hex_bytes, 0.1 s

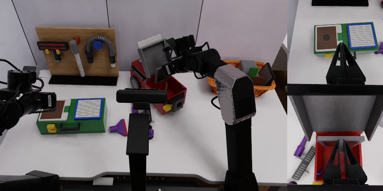R 94 671 824, -45 61 65, 83 1 56, 6. L -328 606 592, 2 57 82, 100 0 -3, 0. Camera 859, 0 71 70, 100 0 0

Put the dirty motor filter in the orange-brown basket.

7FF85B7127B87FB831FFF800800800800800800FFF
